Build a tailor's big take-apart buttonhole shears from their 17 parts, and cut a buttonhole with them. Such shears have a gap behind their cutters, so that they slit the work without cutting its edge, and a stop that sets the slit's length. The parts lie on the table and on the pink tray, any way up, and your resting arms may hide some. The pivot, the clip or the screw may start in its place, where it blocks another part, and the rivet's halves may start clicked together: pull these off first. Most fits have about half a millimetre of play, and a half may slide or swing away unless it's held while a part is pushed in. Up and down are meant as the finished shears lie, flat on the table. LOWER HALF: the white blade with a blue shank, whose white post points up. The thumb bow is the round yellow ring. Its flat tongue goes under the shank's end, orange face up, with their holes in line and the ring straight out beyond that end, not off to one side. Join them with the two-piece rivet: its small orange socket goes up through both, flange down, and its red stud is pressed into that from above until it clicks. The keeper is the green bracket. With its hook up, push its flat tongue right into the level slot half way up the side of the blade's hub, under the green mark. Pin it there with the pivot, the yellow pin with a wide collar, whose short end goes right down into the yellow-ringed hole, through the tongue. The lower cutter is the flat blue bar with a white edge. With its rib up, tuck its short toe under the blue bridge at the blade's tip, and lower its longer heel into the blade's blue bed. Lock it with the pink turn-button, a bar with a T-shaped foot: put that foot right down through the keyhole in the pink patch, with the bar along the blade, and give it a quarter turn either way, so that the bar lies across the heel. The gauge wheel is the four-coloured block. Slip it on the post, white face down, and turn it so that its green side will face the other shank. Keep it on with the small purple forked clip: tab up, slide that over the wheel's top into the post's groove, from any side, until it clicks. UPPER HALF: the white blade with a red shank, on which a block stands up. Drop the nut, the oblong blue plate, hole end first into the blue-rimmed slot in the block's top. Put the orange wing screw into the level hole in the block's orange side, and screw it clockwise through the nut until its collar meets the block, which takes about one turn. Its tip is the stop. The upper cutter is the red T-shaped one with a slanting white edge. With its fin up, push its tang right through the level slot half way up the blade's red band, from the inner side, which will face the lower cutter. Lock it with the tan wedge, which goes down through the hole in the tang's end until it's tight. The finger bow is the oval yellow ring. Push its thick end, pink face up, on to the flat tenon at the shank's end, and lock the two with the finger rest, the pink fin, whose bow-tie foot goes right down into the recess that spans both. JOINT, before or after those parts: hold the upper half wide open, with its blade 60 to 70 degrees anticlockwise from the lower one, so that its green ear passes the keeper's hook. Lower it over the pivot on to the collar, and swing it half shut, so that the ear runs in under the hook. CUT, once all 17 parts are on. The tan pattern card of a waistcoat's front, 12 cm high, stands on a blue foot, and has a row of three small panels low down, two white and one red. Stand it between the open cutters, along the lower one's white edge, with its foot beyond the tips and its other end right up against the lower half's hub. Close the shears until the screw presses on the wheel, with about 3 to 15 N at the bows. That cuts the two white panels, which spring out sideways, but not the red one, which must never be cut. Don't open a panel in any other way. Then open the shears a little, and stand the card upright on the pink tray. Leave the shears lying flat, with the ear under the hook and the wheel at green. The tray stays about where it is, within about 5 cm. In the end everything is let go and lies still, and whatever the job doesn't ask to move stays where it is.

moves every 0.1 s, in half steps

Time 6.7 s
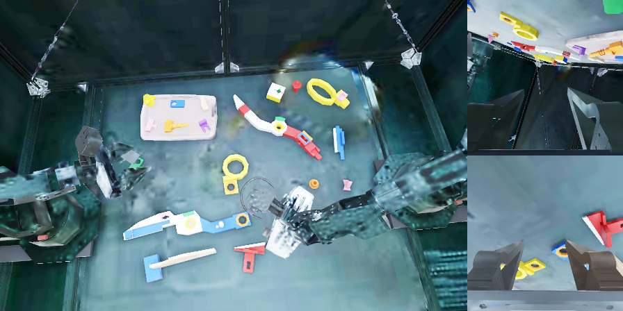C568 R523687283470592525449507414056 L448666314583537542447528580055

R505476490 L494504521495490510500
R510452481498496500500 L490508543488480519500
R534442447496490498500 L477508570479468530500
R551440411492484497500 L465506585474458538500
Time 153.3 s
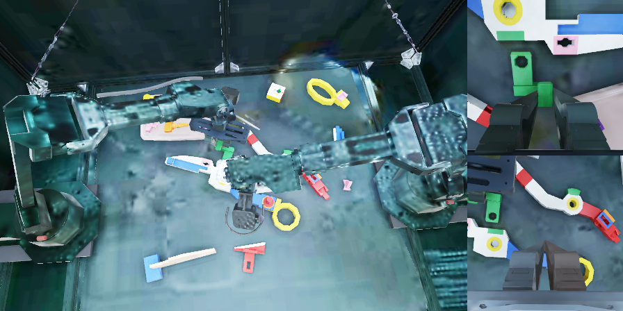C568 R512675310517592535598487487000 L491693335497600499404497528015

R380596490542448524500 L516494506505496494490
R403592484530458519500 L512486503505500494490
R425586484523468514500 L512486503505502494490
R457570490513482509500 L512486503504502496490
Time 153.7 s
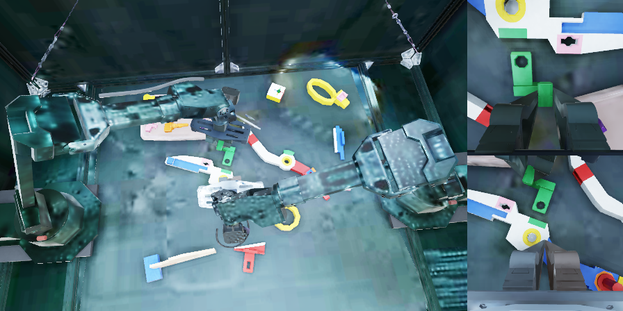C568 R497688308499586551600497507000 L491694336497600499404498527015

R479560494508492505500 L512486503505500494490
R495546493 L510486503505500494490
R503542490 L510486503
R505530490 L510486503
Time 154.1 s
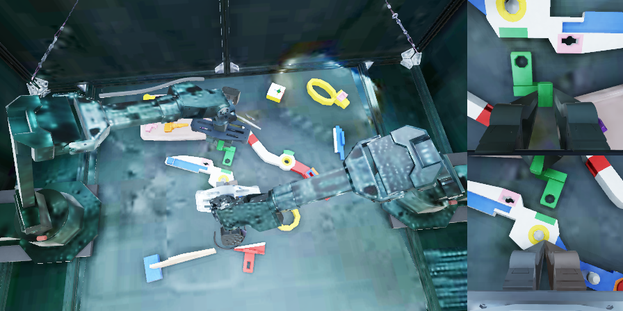C568 R495695308495585553600500509000 L491694336497600500404498527015

R505522492 L510486503
R505520492 L510486503
R507520493 L510486503
R507520495 L510486503
R507520495 L510486503
R507518493 L510486503
R507518493 L510486503
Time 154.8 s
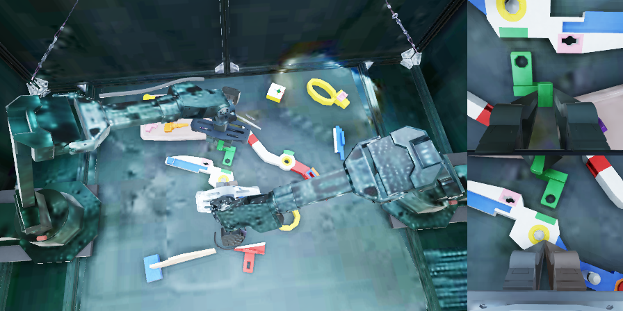C568 R495695308494584554600500510000 L491694336497600500404498527015

R507520493 L510486503
R505518492 L510486503
R505516492 L510486503
R507518495 L510486503
R505518492 L510486503
R507518495 L510486503
R507518493 L508486501
R507518495 L508486503
R505518494 L508492499
R505518494 L508496497
R507518495 L507500495500502496490
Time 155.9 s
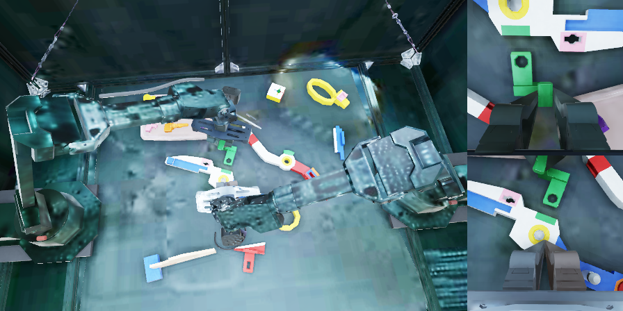C568 R495695308494584554599501510000 L492694336499600501404499526015

R505518492 L503506494
R507518495 L501510494
R505518494 L501508494
R507518495 L499508494
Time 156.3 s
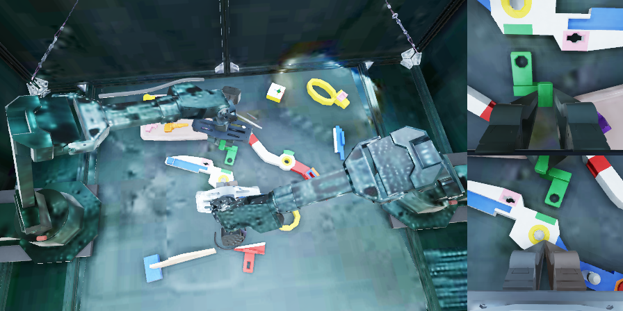C568 R495695308494584554599501510000 L493694336500600501404500526015

R507518495 L499508494
R507518495 L499508494
R505518494 L499508494
R505518494 L499508494
R507518493 L499508494
R507518493 L499508494
R505518492 L499508494
R505518492 L499508494
R505518492 L499508494
R507518493 L499508494
R507516493 L499508494
R507518495 L499508494
R505518492 L499508494
R505516494 L499508494
R505518492 L499508494
R507518495 L499508494
R507518495 L497504490
R507518495 L498502484
R505518494 L496500479
R505518492 L495502473
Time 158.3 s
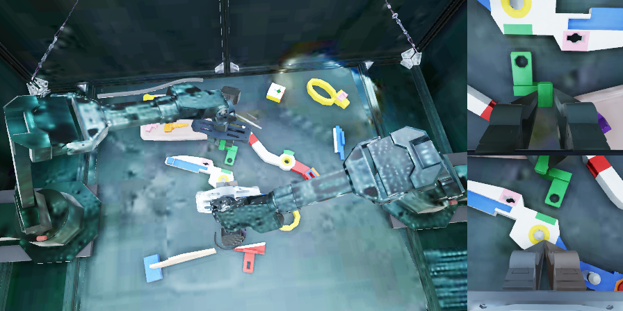C568 R494695308494584554599500510000 L493694336501600502404501526015

R507518493 L497502474
R507518495 L495502469
R507518493 L493502467
R505518492 L495502469
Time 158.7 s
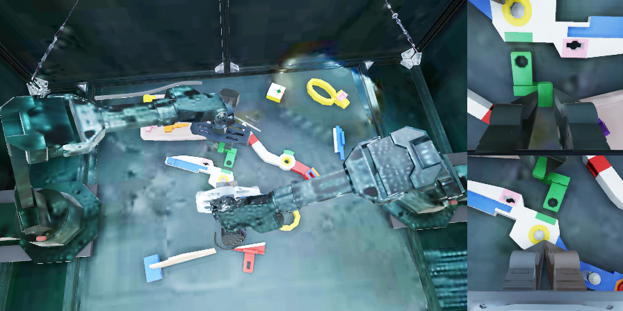C568 R494695308494584554599500510000 L492694334501600502404501526015

R505518494 L496502476
R505518494 L496502479
R507518493 L498500482
R507518495 L498502482
R507518495 L498502482
R505518494 L498502482
R505518494 L498502482
R505518494 L498502482
R507518495 L498502482
R507518495 L498502482
R507518495 L498502482
R505518494 L498502482
R505518494 L498502482
R505518494 L498502482
R507518495 L498502482
R507518495 L496502478
R507518495 L497502474
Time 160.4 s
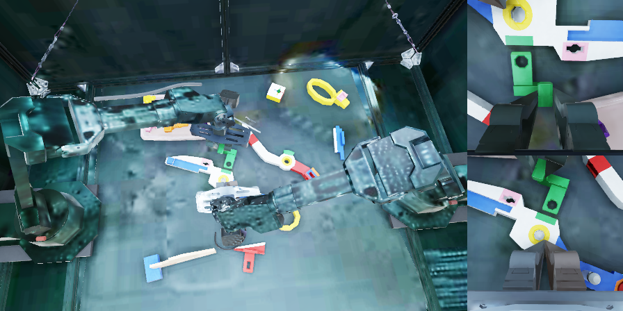C568 R494695308494584554599500510000 L492694333501600502404501526015

R505518494 L495502469
R505518492 L494502465
R507516493 L493502467
R507518495 L493502469
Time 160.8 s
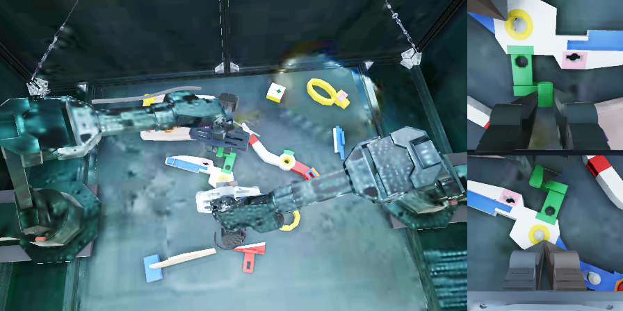C568 R494695308494584554599500510000 L491694331501600501404501526015

R505518494 L493502469
R505518494 L495502467
R505518494 L495502469
R507518495 L495502469
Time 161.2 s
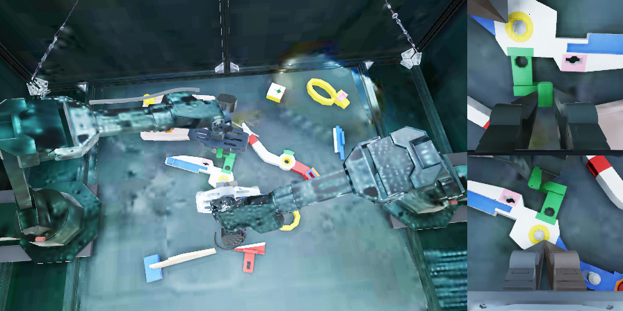C568 R494695308494584554599500510000 L491694330502600502403501525015

R507518495 L497502470498506504490
R507518495 L497502470498506504490
R505518494 L497502470498506504490
R505518494 L499502472498506504490
R507516495 L497502472498506504490
R507518495 L497502470498506504490
R505518494 L499502472498506504490
R505518494 L497502470498506504490
R507518495 L497502470498506504490
R507518495 L499502472498506504490
R507516495 L499502472498506504490
R505518494 L497502470498506504490
R505518494 L497502470498506504490
R507516495 L498500466498508504490
R507516495 L496500461498510504490
R507518495 L495500453498510504490
R507518495 L493500449498510504490
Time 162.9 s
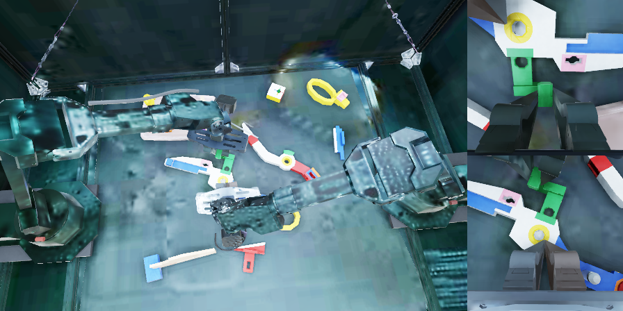C568 R494695307493584554599501511000 L490694329501600502403501525015

R506516499 L492500445498510504490
R508516501 L494500441498510502490
R508516503 L496498441498508502490
R508516503 L496500443498508504490
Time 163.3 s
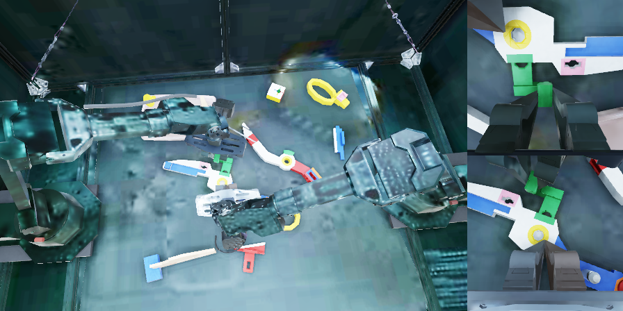C568 R494695306492584554599501512000 L489694326501600503403501526015

R510518505 L498500445498508504490
R510518505 L496500445496508504490
R510518505 L497500455498506502490
R508516505 L497498455498506502490
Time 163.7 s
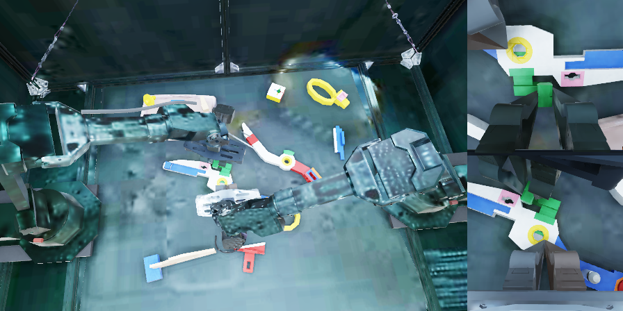C568 R494695306492584554599501512000 L489694323500600502404500527015

R508516505 L498498462498506500490
R508516505 L499498466498506500490
R510516505 L501498470498506500490
R510516505 L501500470498506502490
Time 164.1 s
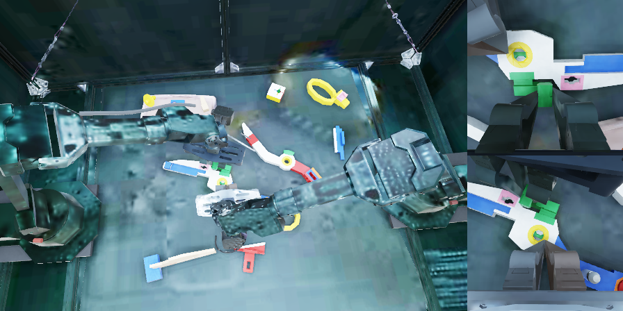C568 R494695306492584554599501512000 L488694321501600502404500527015

R510518505 L501498470498506502490
R508516505 L501498470498506502490
R508516505 L501498472498506502490
R508516505 L501498472498506502490
R510518505 L501498472498506502490
R510518505 L503498472498506502490
R510518505 L501498472498506502490
R510518505 L501500474498506502490
R508516505 L502498476498506500490
R508516505 L502498476498506500490
R508516505 L502498476498506500490
R508516505 L502498476498506500490
R508516505 L502498476498506500490
R510518505 L502498476498506500490
R510518505 L502500476498506500490
R508516505 L502500476498506500490
R508516505 L502498476498506500490
R508516505 L502498476498506500490
R510516505 L502498478
R510518505 L502500478498506500490
R510518505 L502500478498506500490
R508516505 L502498476498506500490
R508516505 L502498478498506500490
R509516511 L500500476498504502490
R510514517 L500498476498500500490
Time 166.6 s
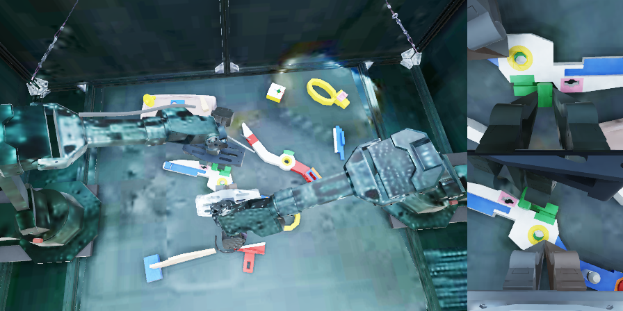C568 R494695306492584554599501512000 L488694321500600502404500527015

R510514521 L501496474498498500490
R510514523 L500496476
R510514521 L500498478
R510512519 L499496474
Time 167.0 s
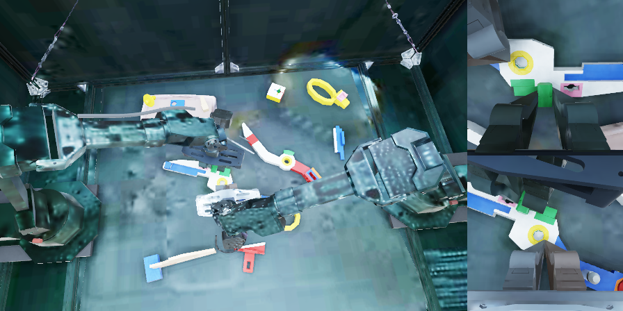C568 R494695306492584554599501513000 L488694319500600502403500525015

R510514521500504496500 L500496476
R510514521500504496500 L500498476
R510514521501504494500 L500498476
R510514521501504494500 L502496478
R510514521500504496500 L500496478
R510514519500504496500 L500496478
R510514521500504496500 L500496478
R510514521500504496500 L500498476
R510514521501506494500 L500496478
R510514521501506494500 L500496478
R510514521500506496500 L500496478
R512514521500506496500 L500496478
R510514521501504494500 L500496478
R510514519500504496500 L500496478
R510514519500504496500 L500496478
R510514519500504496500 L501500488500502500490
R510514521501504494500 L502500498500500500490
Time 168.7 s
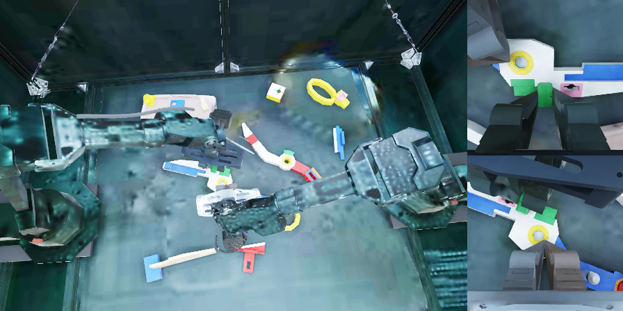C568 R494695306492584554599502513000 L487694319500600502403500525015

R510514521501506494500 L502500498500500500514
R510514521500506496500 L500502496500500500512
R510514521500506496500 L500500496500500500509
R510514521501504494500 L500496504
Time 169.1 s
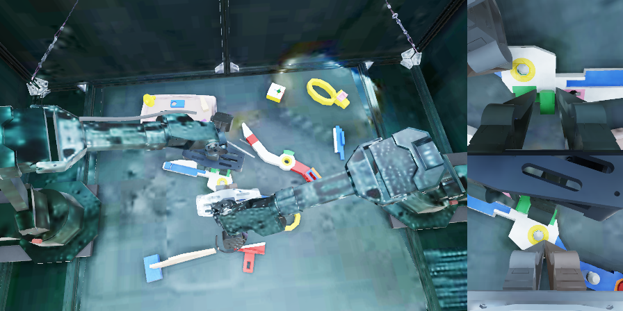C568 R494695306492584554599502513000 L488695317500600501403499526026

R510514519500504496500 L499494508
R510514519500504496500 L499494508
R503496506500502498500 L501494510
R500478496500500500500 L499494510
R505460486 L501474510
R509444475 L501454508
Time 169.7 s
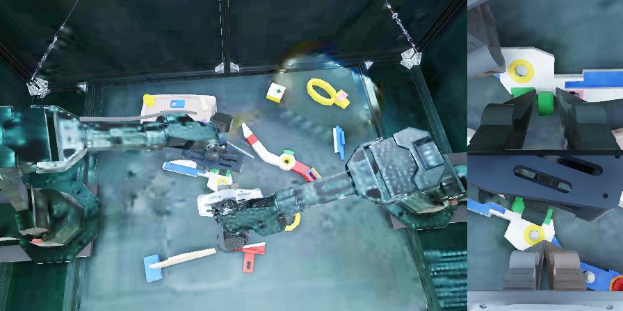C568 R496695306495584554599499512000 L487695317498600500403498526026

R516438441 L498430520
R521438410 L497410528505500492500
R519444410499498506500 L471418567511506489528
R516448425499498506500 L445430605515512489528
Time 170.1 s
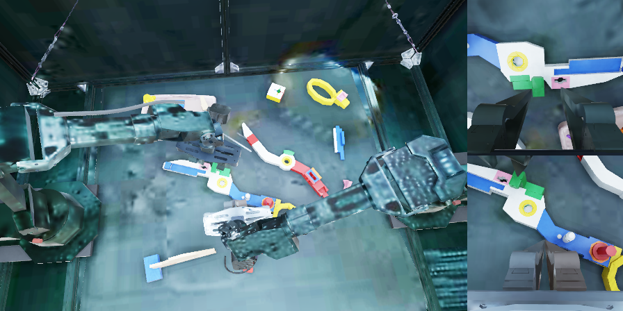C568 R501689293495584554599498513000 L484685321499600502405498530045

R502456462499500506500 L424450631517510492517
R495466485499500506500 L416462636517510494500
R490470497499500508500 L414468632517512496500
R490472501499500508500 L414472632519512496500
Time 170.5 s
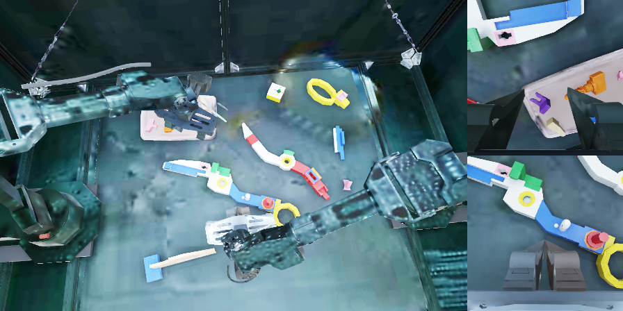C568 R502687290495584554599498513000 L470681342501600509408497539054

R490474501499500508500 L414478632518512498500
R490474501497502508500 L412478632518512500500
R490474501499502506500 L410482631518512504500
R492474501499502506500 L412484632520514504500
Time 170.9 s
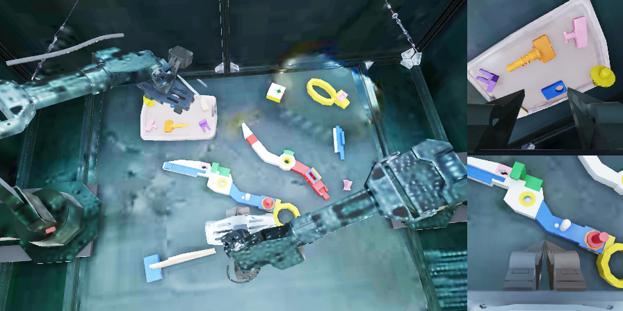C568 R502687290495584554599498513000 L455680362500599517412492548054

R490474499499500506500 L416492630519514506500
R490476501499500506500 L416500628517512508500
R490476503499500506500 L436514598514508505500
R490476501499500508500 L452524572512504503500
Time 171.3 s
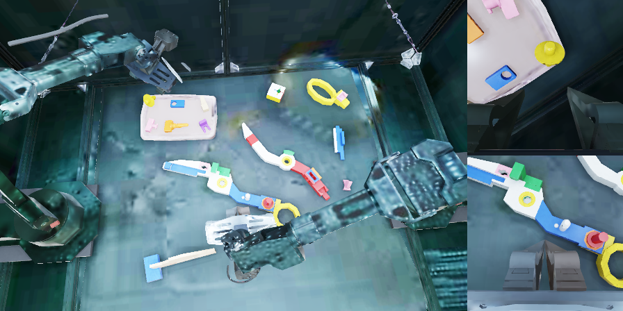C568 R501687290495584554599498513000 L443684379497597523417485553054

R490476501499500508500 L475512544508502501500
R490474503499502506500 L489498525506502501500
R492476503 L492490517
R492476501499500506500 L494488517
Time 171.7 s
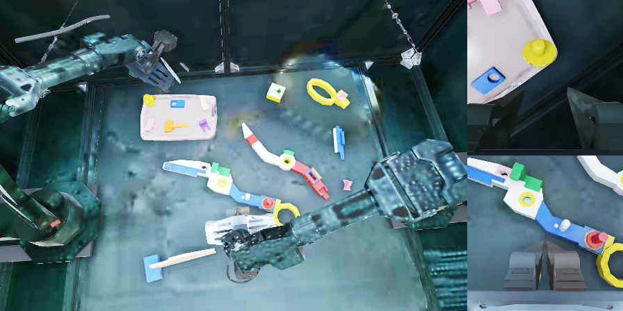C568 R502687290495584554599498513000 L442686381496597524418483555054

R490476501499500508500 L494486517506498499500
R490476501499500506500 L494486517506498497500
R492476501 L494486517506498497500
R492476501 L494486516
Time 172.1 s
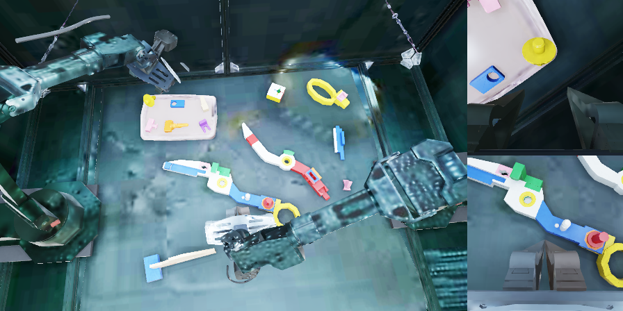C568 R501687290494584554599498513000 L442686382497597525418483555054

R492476501499500506500 L492486515
R492476503499500506500 L492486515
R492476501499500506500 L493486513
R492476503499500506500 L492486515
R492476501499500506500 L492486515
R492476503499500506500 L492486515
R492476501499500506500 L492486515
R492478501499500506500 L492486515
R492476503499500506500 L493486511
R492476501499500506500 L497488510
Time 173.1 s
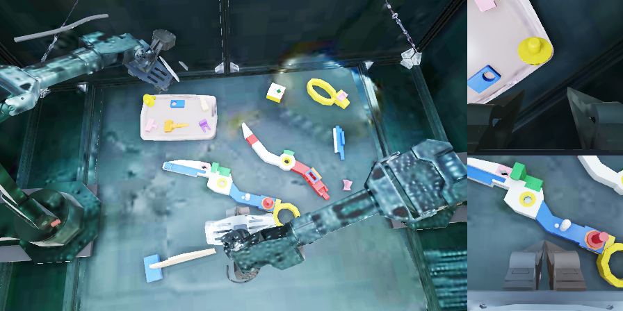C568 R501687290494584554599498513000 L441686382496597525417483554054

R492476501499500506500 L499488506
R492476501499500506500 L501488506
R492476503499500506500 L501488506
R492476501499500506500 L501488506
R492476501499500506500 L501488506
R492476503499500506500 L501488506
R492476501499500506500 L502490504
R492478501499500506500 L500492504
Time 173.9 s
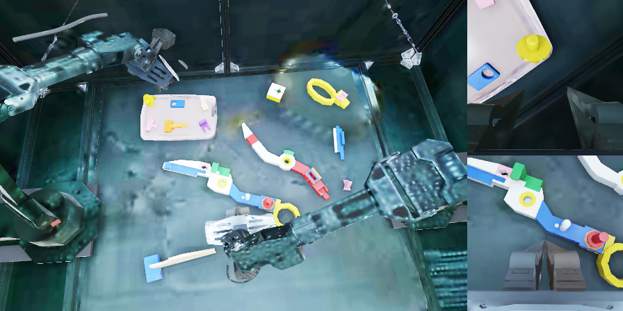C568 R501687290494584554599498513000 L441685383497596526417483554054

R492476501499500506500 L500494502
R492476501499500506500 L500496502
R492476503499500506500 L502496502
R492476501499500506500 L502496502
R492476501499500506500 L502496502
R492476501499500506500
R492476503499500506500
R492476501499500506500
R492476503499500506500
R492476501499500506500
R492478503
R492476501499500506500
R492476501499500506500 L490500477
R492476503499500506500 L484500458
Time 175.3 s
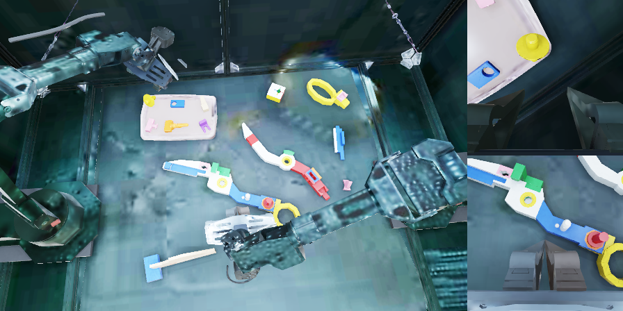C568 R501686289494584554599499513000 L441684383498596527417483554054

R492480501 L486504460
R494486499 L486512460
R494488499 L486514458
R494488499 L486516456
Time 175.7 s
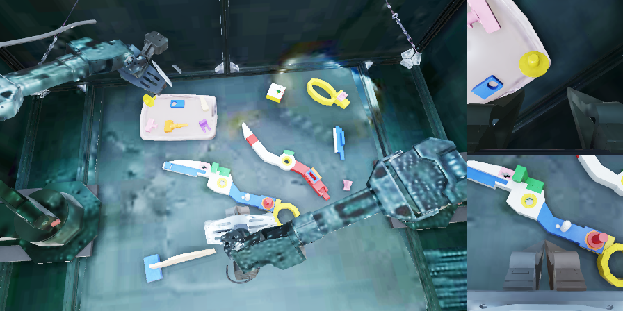C568 R501685289493584554599499513000 L437684377498596528417483553054

R494488501 L490516463
R494488501 L495514471
R496490500 L496520478
R498496500 L500524484
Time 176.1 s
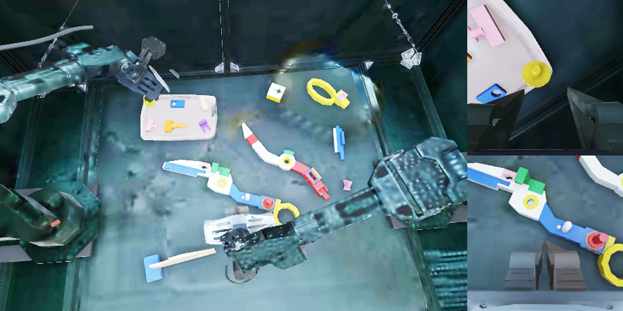C568 R500684289492584554599501513000 L436685374498596528417483553054

L499528486
L499530486
L500534484494500503500
L500532484494500503500
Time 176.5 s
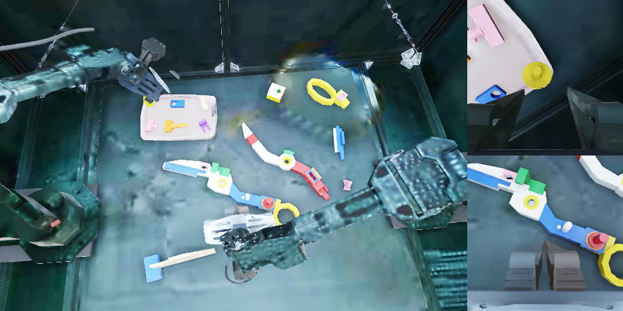C568 R500684289492584554599501513000 L436686374499596529417483553054

L500528484494500503500
L499524486494502503500
L499524486494500503500
L498524484494500503500
L498524484494500503500
L499526486494500503500
L499524486494500503500
L499524486494500503500
L499524486494500503500
L499524486494500503500
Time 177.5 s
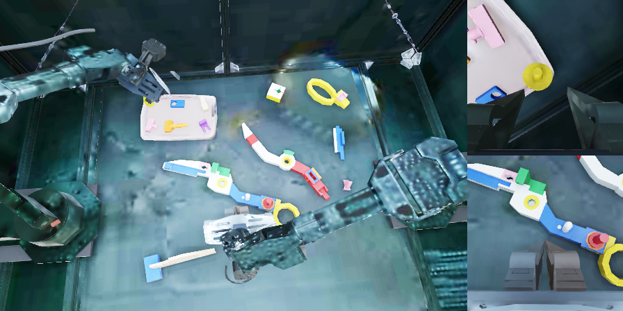C568 R500684289492584554599501513000 L436687374499596529417483553054

L498524484494500503500
L499518488
L501510492
L501508494
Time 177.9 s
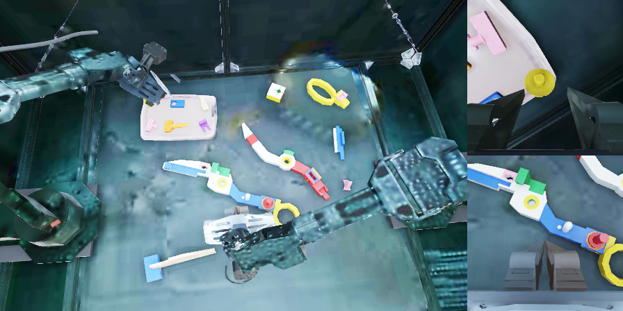C568 R500684289492584554599501513000 L436688373498596528417483553054

L501508494
L501508494
L501508494
L501508494
L501508494
L501508494
L501508494
L501508494
L501508494
L499508494
L499512492496500504500
L497514490
L497510492
L498506496
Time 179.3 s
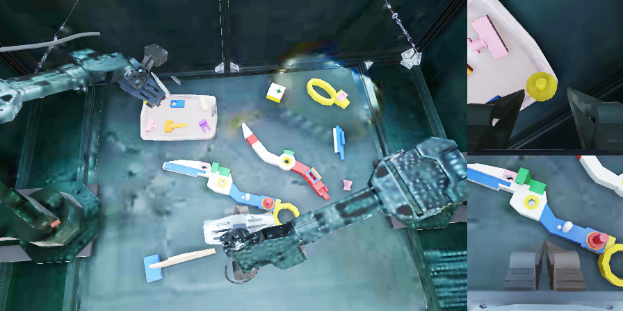C568 R500684289492584554599501513000 L436689372497596526417483554054

L500502498
L500500502500500500500
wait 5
L502506502
L502510502
L500516500
L500512500
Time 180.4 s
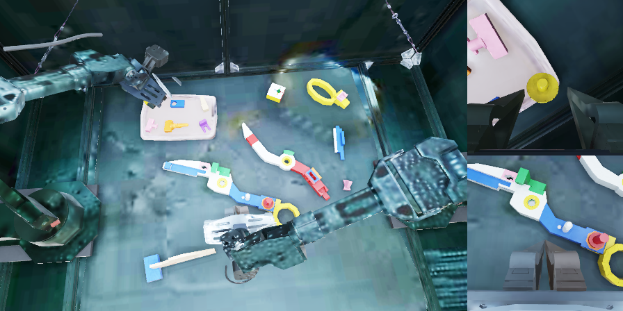C568 R500684289492584554599501513000 L437691373497596527417483554054

L496514498
L496518496
L494518495
L494514495
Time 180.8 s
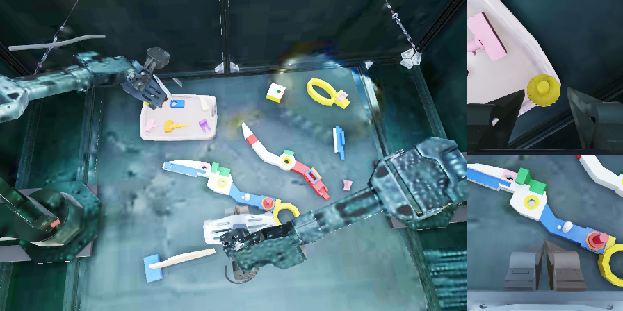C568 R500684289492584554599501513000 L437693373498596527417483554054

L495510493
L495506493
L494504495
L495506493
L495506493
L495506493
L496504496
L496504496
L496504496
L496502496
L496504496
L494504497
L496504498
L496502498
L496502498
L496502498
L496502498
L496502498
L498502498
hold
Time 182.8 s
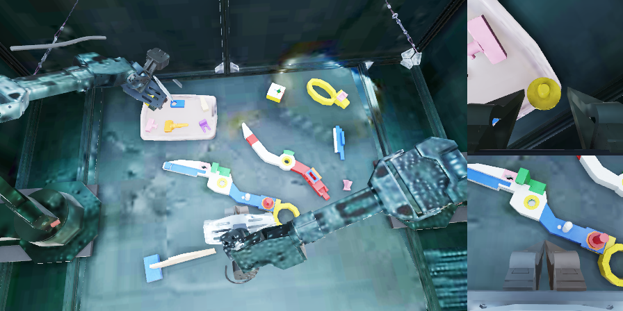C568 R500684289492584554599501513000 L436693373497596527417483554054

L498502498500500500472
L498502498500500500472
L498502498500500500484
L496502498500500500489
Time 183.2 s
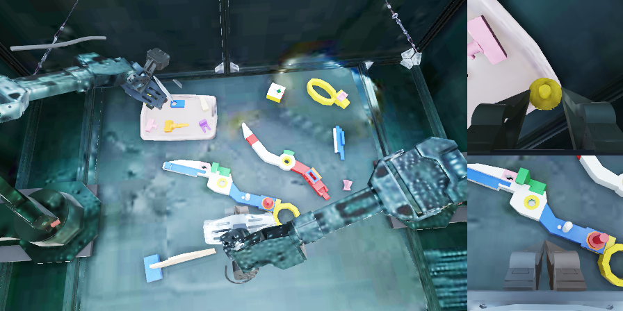C568 R500684289492584554599501513000 L436693373497596527418483554038

L496502498500500502489
L498500498500500502489
L496502496
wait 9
R505478515500518518532 L504472498498502498490
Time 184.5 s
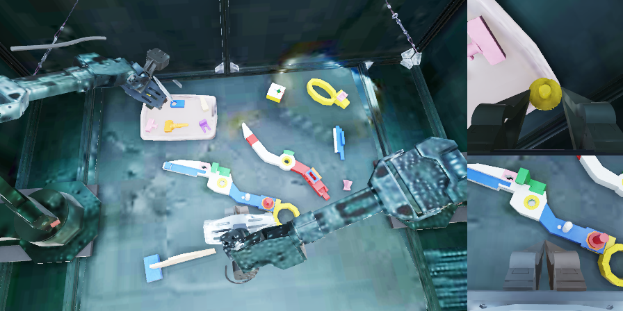C568 R500684290492584554599503511005 L436693372497596527418482554038

R507456527502536536532 L508446497496502498490
R513420548500556560524 L543420476481518490490
R518398562500568576506 L576402462468532483490
R519384574497574586500 L602404442457544469490
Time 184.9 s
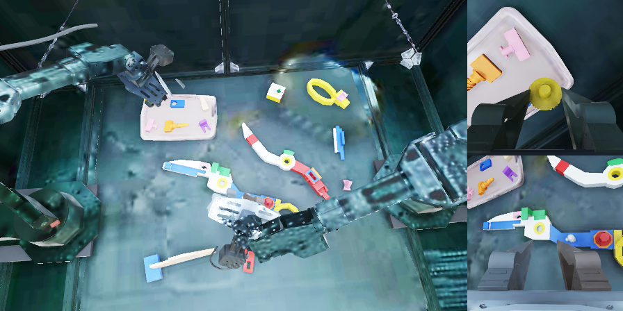C568 R502669297479578559588542476032 L442683365503600510425496566038

R516380576495572590500 L614410431454548461490
R514388580491568592500 L620414428457552449490
R512396584487564591500 L622418424458554443490
R500436576489546569500 L623424422463556432490
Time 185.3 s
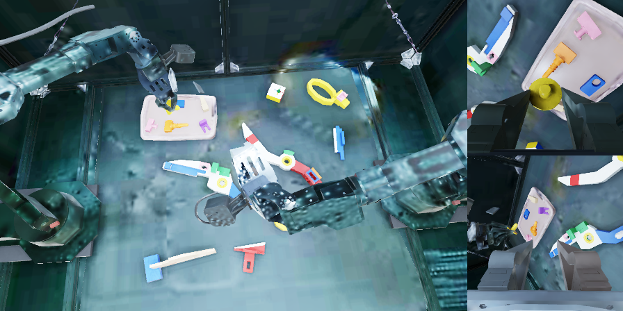C568 R504650308466567566540574446032 L458672353524595481449530581038

R491476567493530546500 L623426422468556424490
R492502541498514522500 L623428422475554415490
R496510518501504506500 L621430422479550409490
R500508504 L621434422486542406490
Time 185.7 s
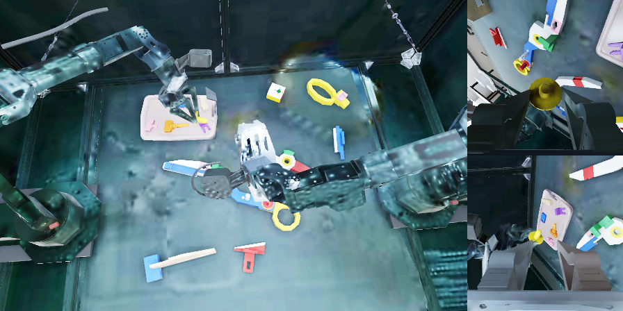C568 R503646317462562569517578439032 L480660337556566449507557582038

R500510500 L619442420488536404490
R500510500 L596462431491524427490
R500510500 L574478445493512451490
R500510500 L543488472496504476490
